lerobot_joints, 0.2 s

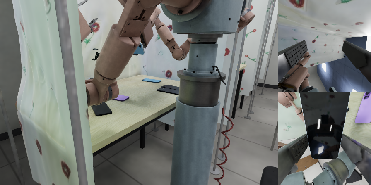R joints -51 106 82 -101 57 121 41, 323 46 275, -18 78 -60, 18 -57 -80, 69. L joints 48 92 -86 -86 -103 54 -40, 530 140 444, 31 -82 49, 5 53 85, 82. Camera -259 668 315, 63 -72 -30, -75 -66 0
{"right_j1.pos": -50.7, "right_j2.pos": 105.9, "right_j3.pos": 82.1, "right_j4.pos": -100.5, "right_j5.pos": 57.3, "right_j6.pos": 121.1, "right_j7.pos": 40.8, "right_grip.pos": 85, "left_j1.pos": 48.4, "left_j2.pos": 92.0, "left_j3.pos": -86.3, "left_j4.pos": -85.5, "left_j5.pos": -102.6, "left_j6.pos": 53.6, "left_j7.pos": -40.0, "left_grip.pos": 100}

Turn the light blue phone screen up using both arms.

{"right_j1.pos": -50.0, "right_j2.pos": 106.0, "right_j3.pos": 78.5, "right_j4.pos": -97.4, "right_j5.pos": 54.0, "right_j6.pos": 120.1, "right_j7.pos": 40.2, "right_grip.pos": 34, "left_j1.pos": 48.7, "left_j2.pos": 91.9, "left_j3.pos": -86.1, "left_j4.pos": -85.5, "left_j5.pos": -102.4, "left_j6.pos": 53.8, "left_j7.pos": -39.7, "left_grip.pos": 100}
